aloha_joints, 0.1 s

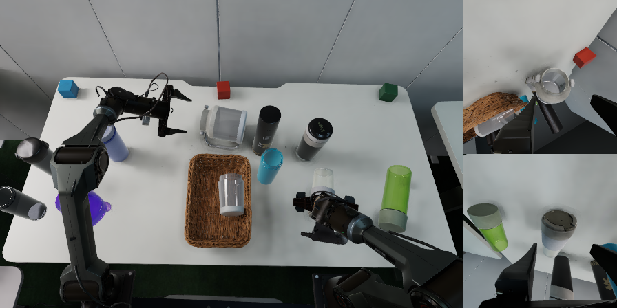R joints 31 79 -28 -41 41 -113, 228 -284 114, 32 -28 -90, 17 96 -24, 97. L joints 1 139 -107 -60 62 -37, 519 144 114, 20 -77 -61, 87 -15 48, 97. Camera 5 1 923, 42 -2 -91, 1 -100 2
[0.023, 2.433, -1.873, -1.049, 1.089, -0.653, 0.99, 0.539, 1.376, -0.493, -0.720, 0.724, -1.968, 0.99]

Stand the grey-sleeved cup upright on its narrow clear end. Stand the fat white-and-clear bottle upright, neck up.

[0.017, 2.437, -1.870, -1.054, 1.079, -0.649, 1.00, 0.534, 1.385, -0.490, -0.732, 0.709, -1.959, 1.00]
